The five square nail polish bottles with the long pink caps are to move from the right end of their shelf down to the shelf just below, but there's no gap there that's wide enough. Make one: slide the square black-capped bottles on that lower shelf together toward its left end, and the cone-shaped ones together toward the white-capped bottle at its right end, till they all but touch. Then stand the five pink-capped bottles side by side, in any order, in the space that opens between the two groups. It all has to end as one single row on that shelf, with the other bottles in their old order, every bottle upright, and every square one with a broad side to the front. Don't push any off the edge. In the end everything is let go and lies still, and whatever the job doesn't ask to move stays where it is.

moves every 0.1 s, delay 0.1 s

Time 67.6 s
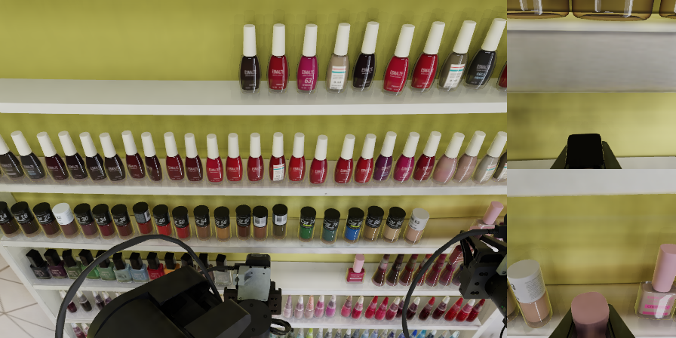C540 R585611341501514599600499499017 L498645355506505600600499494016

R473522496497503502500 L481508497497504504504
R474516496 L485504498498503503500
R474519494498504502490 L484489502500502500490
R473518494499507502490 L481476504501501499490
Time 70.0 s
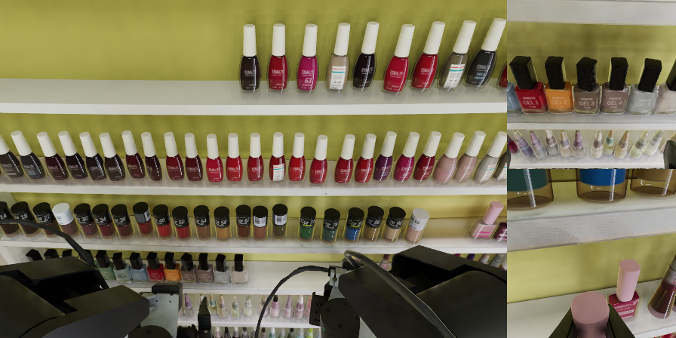C540 R541641344523520595597498477017 L464643332504532595600499496097

R498498497 L490496491498503499500
R500498498501501501490 L490498491498502500500
R500498498 L490498492498501500500
R500498498501500500504 L491497493
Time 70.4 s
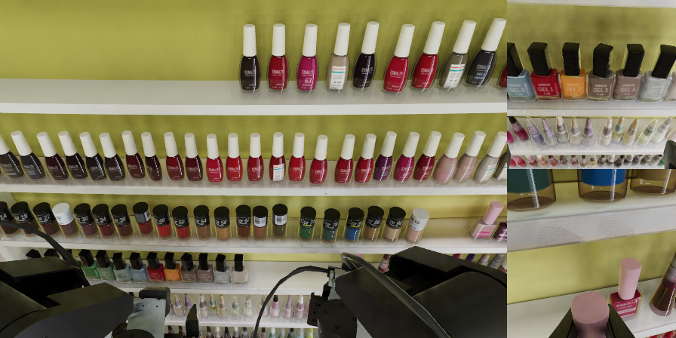C540 R540641344524519595597499476017 L460644330504536593600499496097

L492497494499501500500
R500499499500500500490 L492497494
L493498494499501501500
R501501499499500500504 L492499493
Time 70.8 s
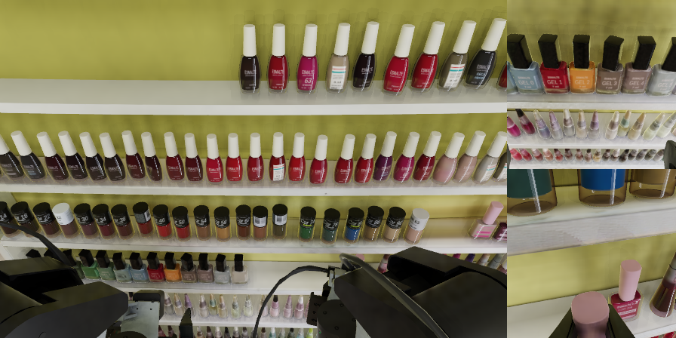C540 R540641344524519595597500475017 L457645329503537593600499497097

L494498494
R500500499500500500490 L496498495
L498499495
R500500500500500500504 L498498495
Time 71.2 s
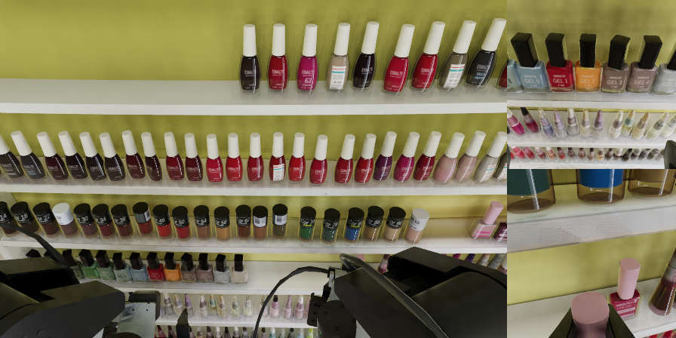C540 R540641343524519595597499475017 L456645328502537593600499498097

L498498495
R500499500500500500490 L498498495
L499497498
R500499500500500500504 L500496500
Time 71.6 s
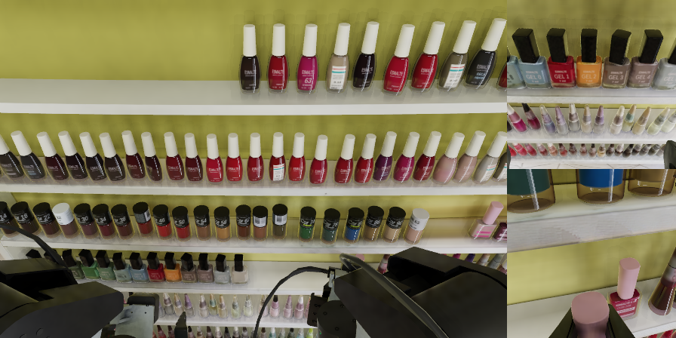C540 R540641343524519595597499475017 L455645327503539592600500497097

L500496500
R500499500500500500490 L500496501
L500496501
R500499501500500500504 L501496501
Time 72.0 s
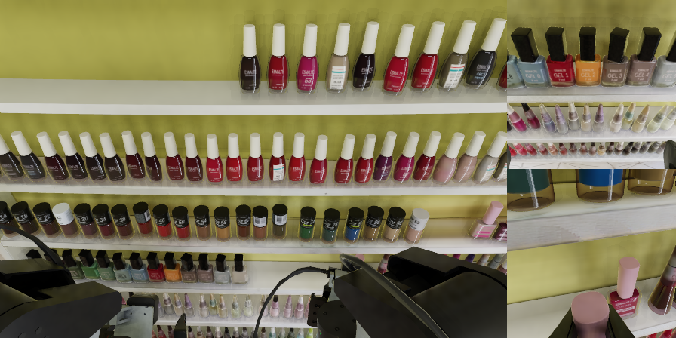C540 R541641343524519595597499475017 L455645327504539592600501496097

L500497501
R499498501
R500498501501500500490
R500498501
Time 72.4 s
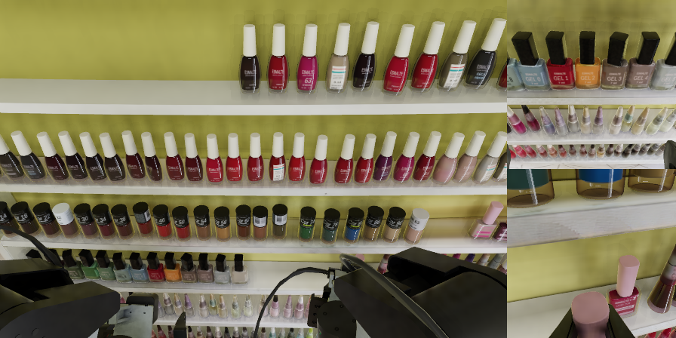C540 R541642343524520595597499475017 L455645327504538592600500496097

R500498501501500500504
R499498501
R499498501
R500498501
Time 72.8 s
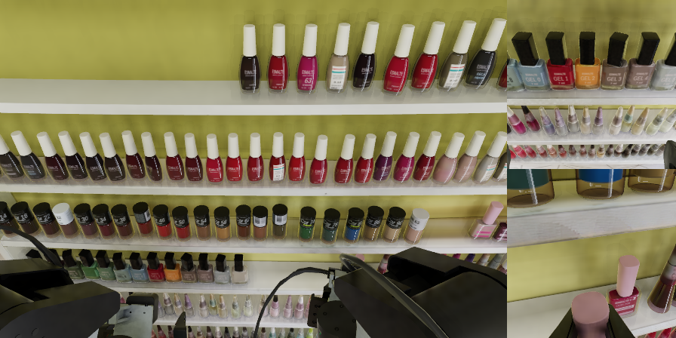C540 R541642343524520595597499475017 L455645327504538592600500496097

R499498501
R499498501501500500490
hold
R500499501500500500504
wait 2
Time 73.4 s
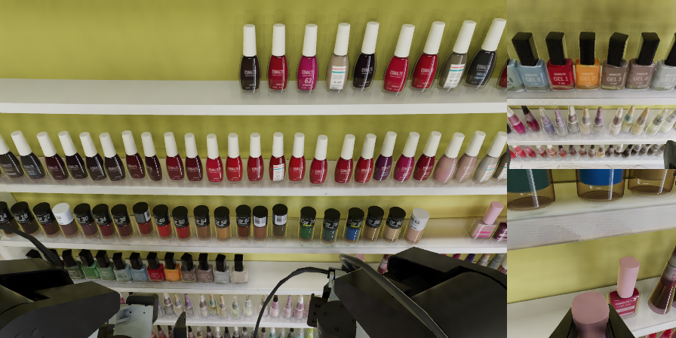C540 R540641343524519595597499475017 L455645327504538592600500496097

R500500514499499500500
R500500527
R501500536
R504502536502498500500
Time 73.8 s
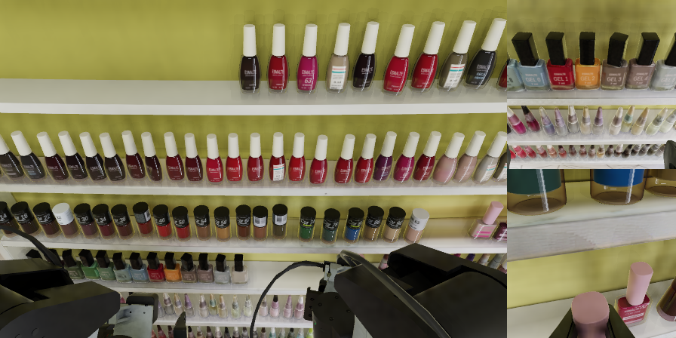C540 R539641348524520595597499476017 L455645327504538592600500496097

R508511527501498499490
R510523518499498498490
R510530509497499498504
R510531505497499499500
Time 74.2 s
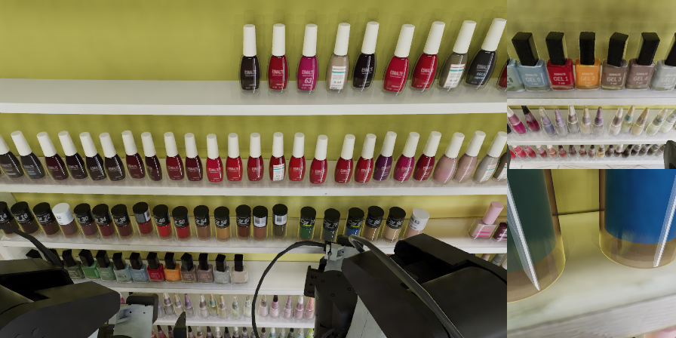C540 R541640356524515596597501476017 L455645327504538592600500496097

R504531501497499499500
R501532499496499500500
R501521497495499499515
R502510496496499499515
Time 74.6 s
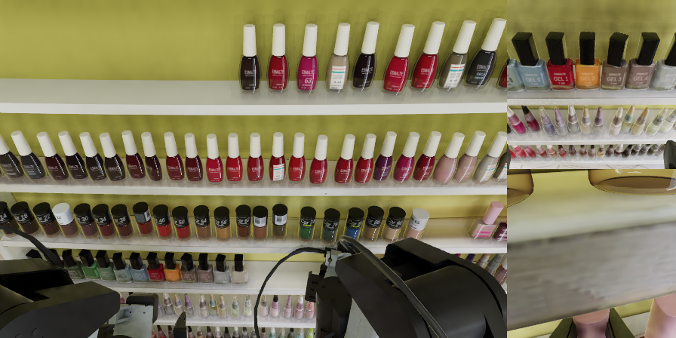C540 R542646357524516596597501475019 L455645327504538592600500496097

R499489483500500500509
R496472470503501501500
R493469466503499501500
R493477469501497501500
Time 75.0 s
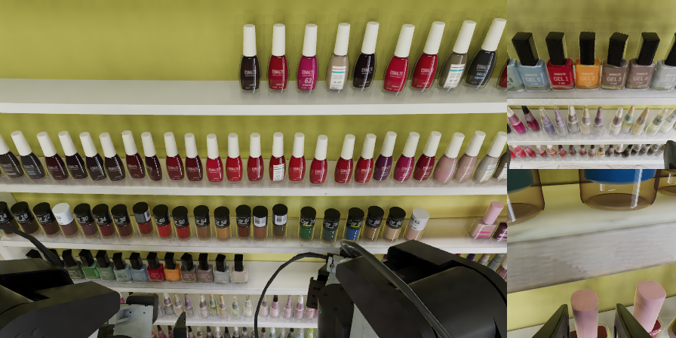C540 R541641352524515596597501476030 L455645327504538592600500496097

R508489477496493500500
R519493485494489498500
R523488490496487499500
R525489491496487498500
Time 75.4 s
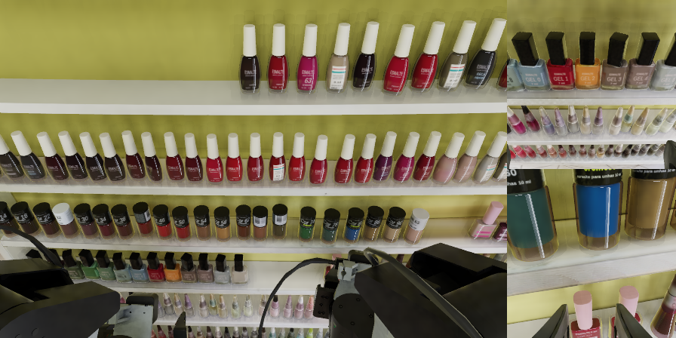C540 R543634345518515597598502481030 L455645327504538592600500496097

R527499491495491498500
R530508494494496499500
R521514495494498499500
R521505495496497499500
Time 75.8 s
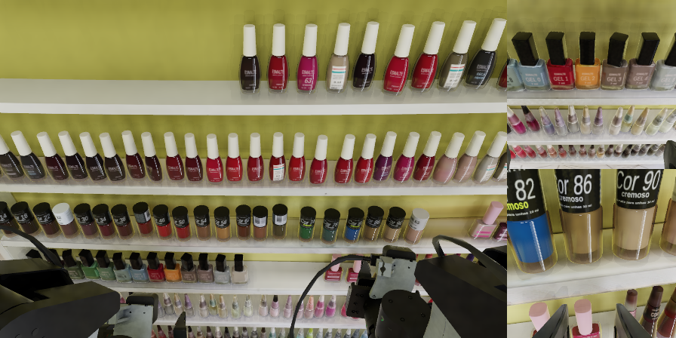C540 R554630343516516597599501484030 L455645327504538592600500496097

R525496496497495499500
R534489496498495499500
R533485497500495499500
R529488497500493499500
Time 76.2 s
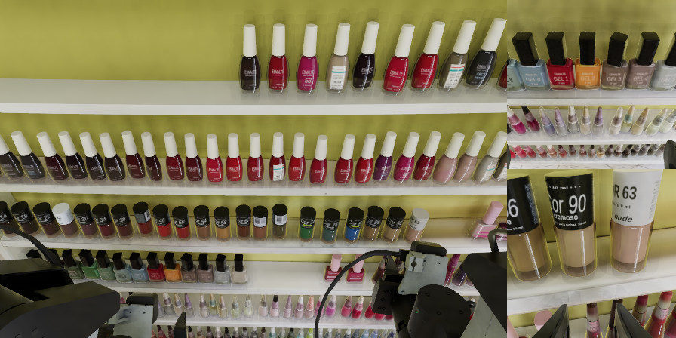C540 R563628343516516597599501483030 L455645327504538592600500496097

R528490496499492499500
R529490496498492499500
R528487497499492499500
R527485498501492500500
